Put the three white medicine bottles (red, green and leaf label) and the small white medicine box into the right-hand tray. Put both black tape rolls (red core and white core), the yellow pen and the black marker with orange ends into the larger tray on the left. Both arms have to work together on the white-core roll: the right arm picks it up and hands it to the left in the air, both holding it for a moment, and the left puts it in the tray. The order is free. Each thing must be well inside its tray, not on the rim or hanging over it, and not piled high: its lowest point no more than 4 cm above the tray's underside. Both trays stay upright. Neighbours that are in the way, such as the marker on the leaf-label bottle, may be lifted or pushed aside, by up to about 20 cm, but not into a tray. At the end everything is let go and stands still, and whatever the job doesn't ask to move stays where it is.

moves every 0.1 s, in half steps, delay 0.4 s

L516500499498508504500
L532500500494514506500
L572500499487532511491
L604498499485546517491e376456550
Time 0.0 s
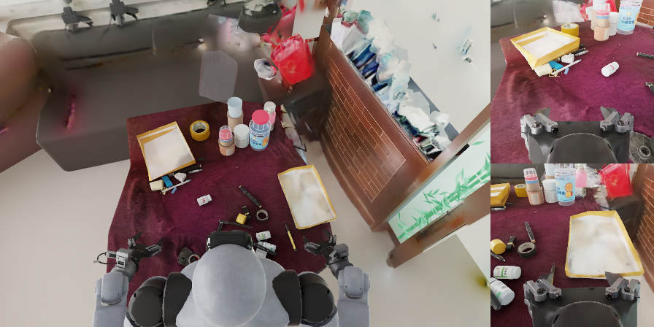C557 R574801358477558578596500528090e573758211 L407800355517558580597504477090e412751207

L624496501483554521486e348450586
L633500495478558523491
L634496499481560521487
L634496499480560523491
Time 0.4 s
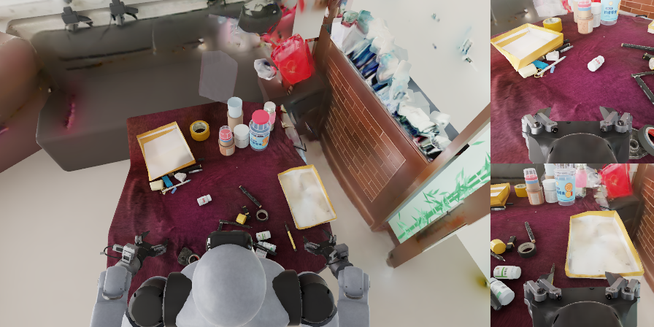C557 R574801358477558578596500528090e573758211 L417800355525565572592508461085e401747212

L633506491478564527487e387320833
L643506490476568526491e477322867
L637502495478564527486e566326853
L624500505482564531490e635334808
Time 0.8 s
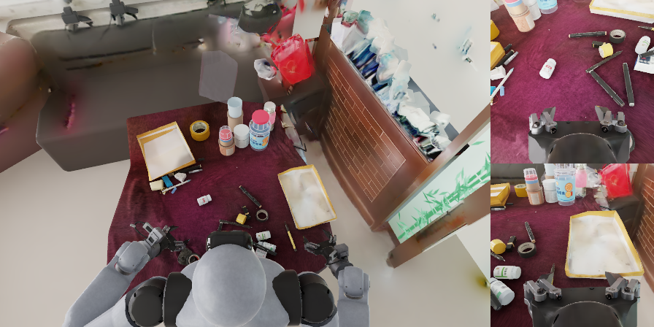C557 R574801358477558578596500528090e573758211 L443800356538578550568512428070e368730245

L626500509482564529487e681368753
L629496513482560525491
L625498513482556523487
L627498515483556521491e728440602
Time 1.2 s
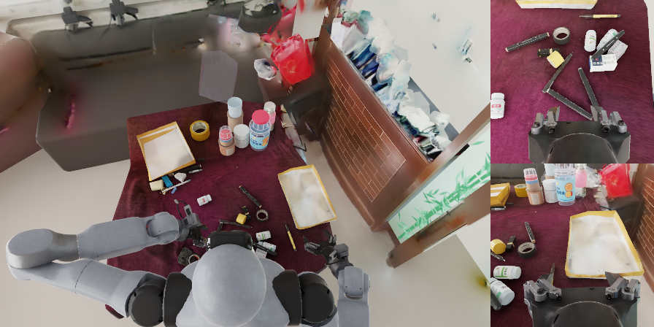C557 R574801358477558578596500528090e573758211 L473801352538592512523504403052e369694314

L619510514485552519488e724458570
L605520519489546519492
L570542505493526512494
L540560499498510504500
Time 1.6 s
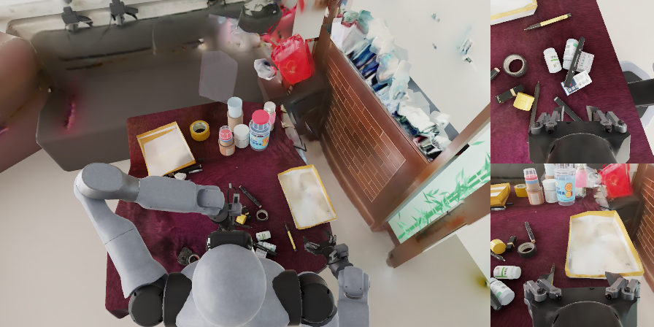C557 R574801358477558578596500528090e573758211 L496801351523596487484490402040e404677348

L511552489
L505534492
L502514498
L500504498
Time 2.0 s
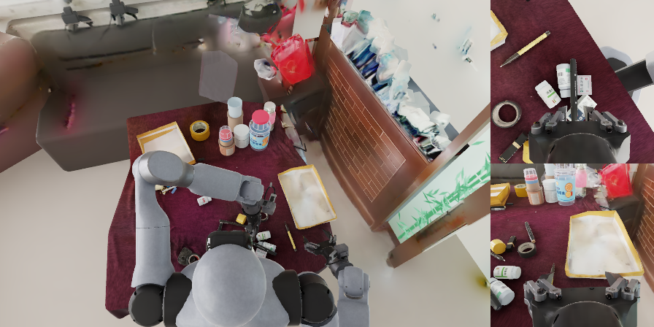C557 R574801358477558578596500528090e573758211 L514807352508596475460480411030e438676358

hold
hold
L502510498
L502518496
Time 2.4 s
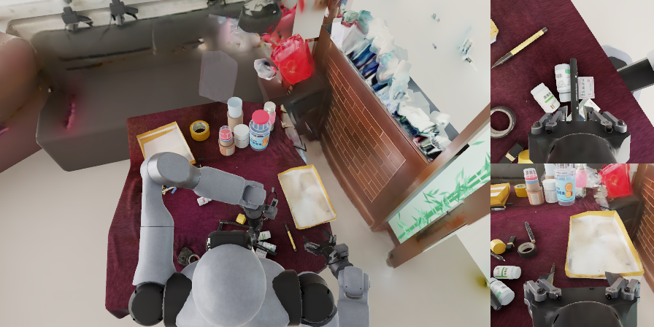C557 R574801358477558578596500528090e573758211 L515812350507596474459479411029e442681360

L501526492
L501528492
L501524492
L502518494
L502510498500500500478e494516506
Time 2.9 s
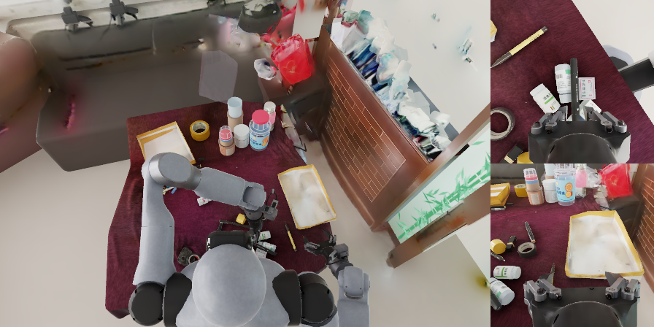C557 R574801358477558578596500528090e573758211 L516815350507596474459479411029e442682361

L500504500500500500478e492512503
L502498498500500498486
L502498500500500500489
L500480500500500500489
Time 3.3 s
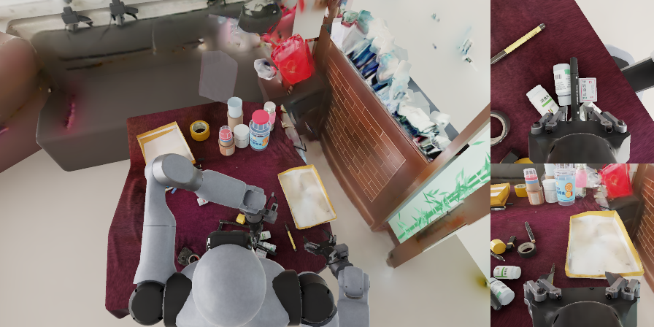C557 R574801358477558578596500528090e573758211 L516819349507596474459479411025e443685362

L500462500500500500489
L500440502
L500428502
L502444502
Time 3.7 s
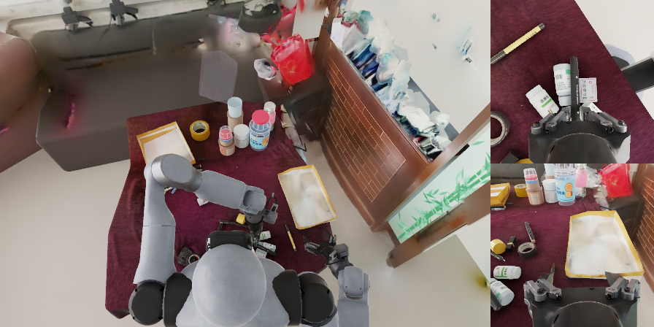C557 R574801358477558578596500528090e573758211 L516818348507596474459479411019e442684362

L500464502
L498484498
L500494500
hold
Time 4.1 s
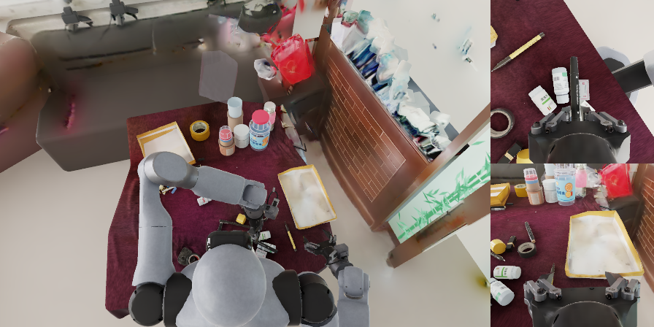C557 R574801358477558578596500528090e573758211 L516806349507596474459479411019e440678359

hold
hold
R483500507500492498500 L489500489502500496490
R469502516500486498500 L477502480505500492490
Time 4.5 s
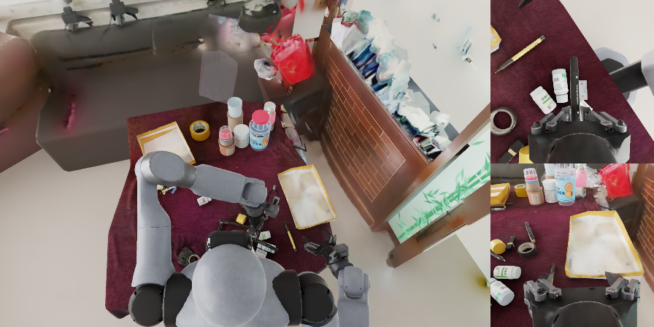C557 R574801358477558578596500528090e575759212 L516804349507596474459479411019e437676358

R429502535500470494500 L447508448507502486490
R401506547501456492500e629502577 L425512427511502479490e398478471
R378504558501446492492e652500617 L410526410511504479490e396484467
R374508557499442490492 L408538407511504481490
R371506561501442490490 L441560432503502488490
R373508563501442488494 L473578458
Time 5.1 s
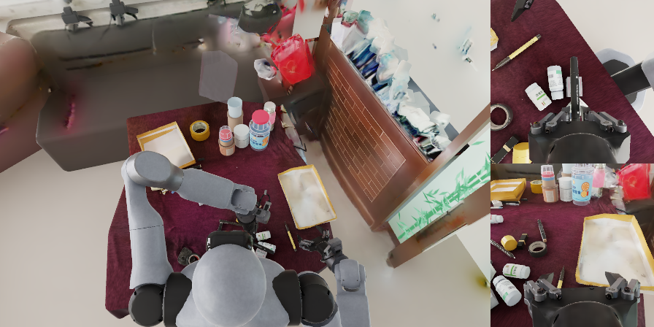C557 R561802365464559572588496547090e588760223 L508806342519597482458491410019e425676356

R373508563501442488493e577492720 L493570487e532540528
R377506564501442488500e535500721 L496554496e531530522
R379508562501442488493 L496538500
R377506570503444488495 L498528500
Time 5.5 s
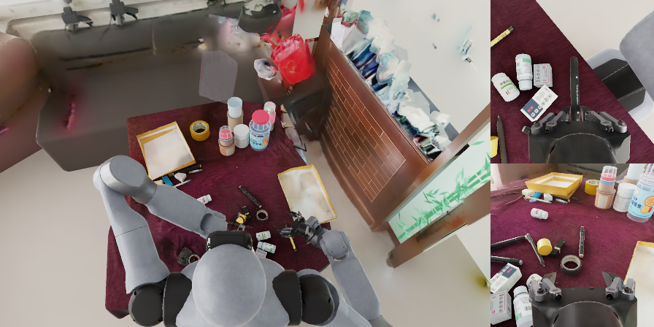C557 R537803375444562555565492576080e611761251 L496815331527595487456500410019e412678354

R373504571503444488493 L500514500502500498518
R375504570501444488500 L502506500502500498518
R377504570501446488493 L500502496498500500514
R379506572501446488495
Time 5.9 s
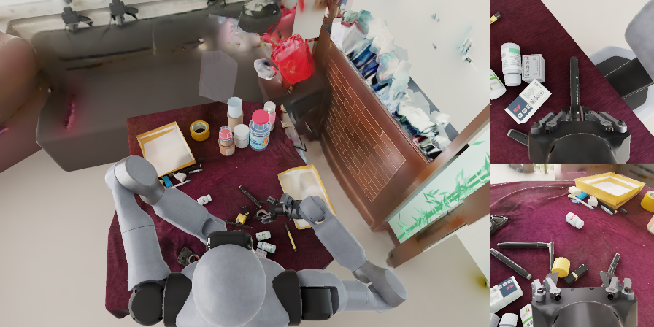C557 R511804387431567527526487596072e615764294 L495825330527595486456499410019e417685358

R389514565499452490494 L500486500
R402520557499460490500e367430621 L498474500
R428536533499476492500e411444576 L496448504
R449544517500490494500 L492428505
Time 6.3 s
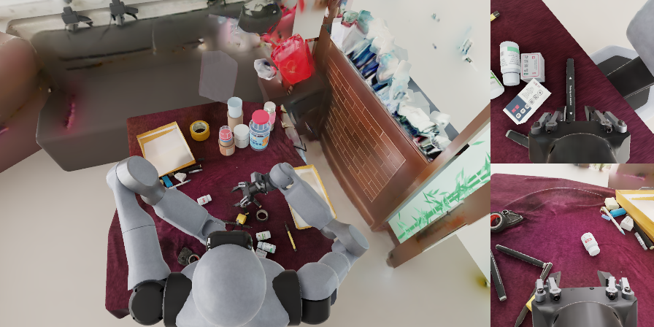C557 R483805399431572498482486597065e593764332 L495826330527595487456500410035e417686358

R474542500 L493430508
R482526497 L493440508e491436463
R494514500e505476512 L496460504e502450474
R496508498e511468515 L496476504
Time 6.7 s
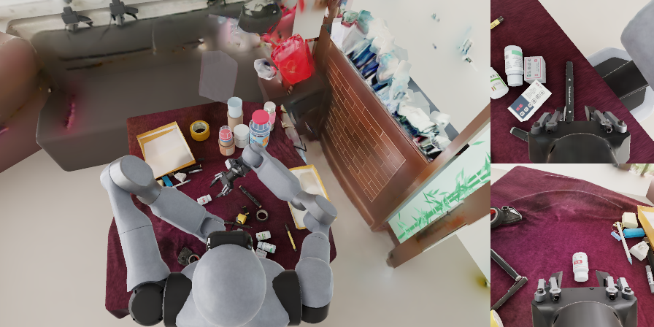C557 R463810407437576481457487589060e570755354 L494816330527595486456499410035e414679354

R510504505 L496490498
R506502502 L500496500
hold
hold
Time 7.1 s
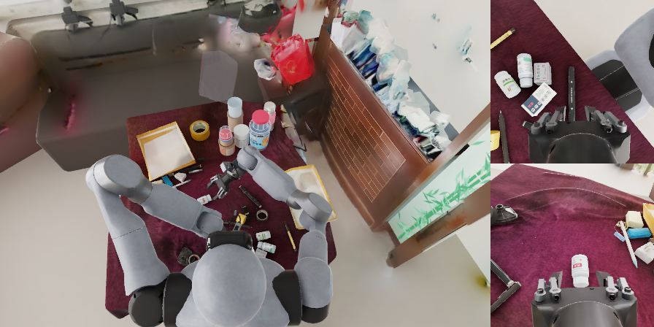C557 R460813406437575480457488589060e567754356 L494808331528595486456500410035e412670349

hold
R492510499
R482522497
R471534490
R465542488e473498508
R469538488e475494508
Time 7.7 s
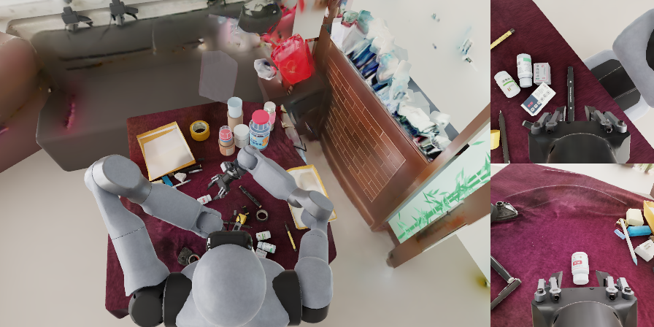C557 R460814407438576481457487589060e568752357 L493807331527595486456500410035e411669348

R478534492
R482524495
R485520491
R492512493500498498464
